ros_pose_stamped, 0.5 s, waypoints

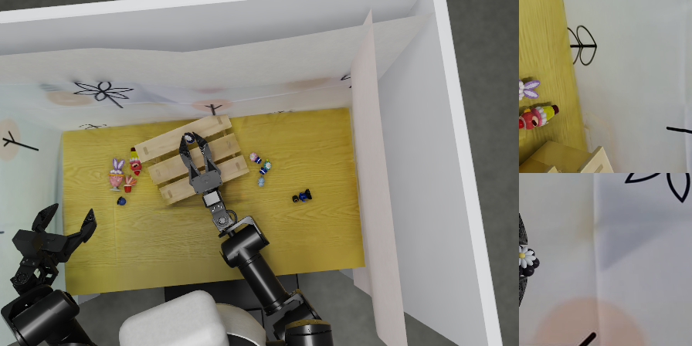R 534 20 213, 96 28 4, 29 -96 -4, 26. L 375 340 236, 79 -21 -58, -24 -97 2, 92. Camera 273 -161 1349, 12 -1 -99, -10 -99 -1
right_pose: {position: {x: 0.5342, y: 0.0201, z: 0.2135}, orientation: {x: -0.688, y: -0.084, z: -0.711, w: 0.119}}
right_gripper: {position: 0.0255}
left_pose: {position: {x: 0.3750, y: 0.3404, z: 0.2357}, orientation: {x: 0.882, y: -0.105, z: 0.456, w: 0.063}}
left_gripper: {position: 0.0924}

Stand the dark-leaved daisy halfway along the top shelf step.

right_pose: {position: {x: 0.5456, y: 0.0412, z: 0.2021}, orientation: {x: -0.636, y: -0.040, z: -0.763, w: 0.111}}
right_gripper: {position: 0.0000}
